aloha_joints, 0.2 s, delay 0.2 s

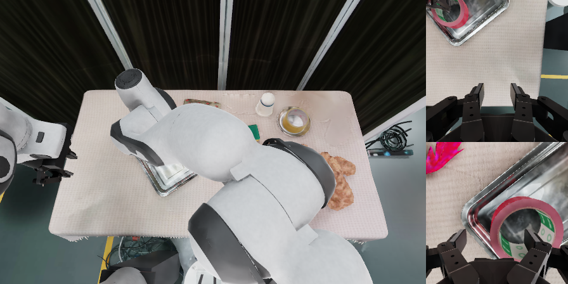R joints 33 44 9 -91 -8 134 91, 528 202 54, 0 -1 -100, -100 1 0, 79. L joints 9 -34 9 -154 7 120 57, 334 365 273, 0 1 -100, -100 -2 0, 38. Camera 188 -22 846, 36 2 -93, 4 -100 -1
[0.153, -0.600, 0.165, -2.694, 0.115, 2.100, 0.999, 0.45, 0.581, 0.760, 0.149, -1.590, -0.146, 2.333, 1.584, 0.93]

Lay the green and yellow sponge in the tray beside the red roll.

[0.153, -0.600, 0.165, -2.694, 0.115, 2.100, 0.999, 0.45, 0.491, 0.569, 0.167, -1.756, -0.124, 2.312, 1.472, 0.93]
